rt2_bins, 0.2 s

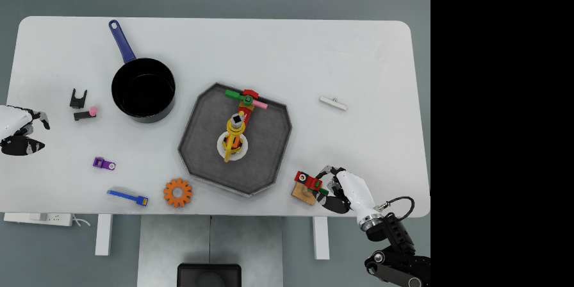R 315 -252 61, 23 84 -49, 97 -26 0, 27, tips -54 113 196, -55 177 187, -64 128 153, -84 130 144, -104 131 134. L 402 389 148, -11 -63 -77, 99 -17 0, 33, tips 39 124 192, 44 184 194, 56 131 159, 76 135 150, 96 137 141. Camera 181 -6 993, 24 0 -97, 2 -100 0

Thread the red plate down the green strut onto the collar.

0 128 128 124 128 128 128 255 128 128 128 128 128 128 128 128 128 128 128 128 128 128 128 128 128 128 128 128 128 147 128 128 128 128 128 128 128 128 128 128 128 128 128 128 128
